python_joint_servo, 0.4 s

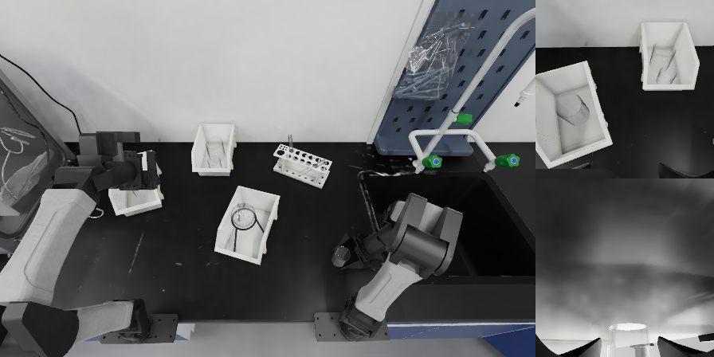R joints -32 105 51 -61 -25 41, 187 -293 24, -11 56 -82, -98 -20 -1, 61. L joints 0 73 75 -45 1 1, 335 290 239, 74 -2 -67, -3 -100 -1, 74. Camera -112 -64 812, 62 0 -78, -1 -100 0
right.servo_j([-0.555, 1.832, 0.886, -1.060, -0.433, 0.718])
right.gripper.move(0.061)
left.servo_j([-0.003, 1.269, 1.309, -0.777, 0.018, 0.020])
left.gripper.move(0.074)

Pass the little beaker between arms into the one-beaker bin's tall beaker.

right.servo_j([-0.561, 1.822, 0.913, -1.099, -0.424, 0.708])
right.gripper.move(0.000)
left.servo_j([-0.208, 1.205, 1.273, -0.839, -0.112, -0.151])
left.gripper.move(0.022)
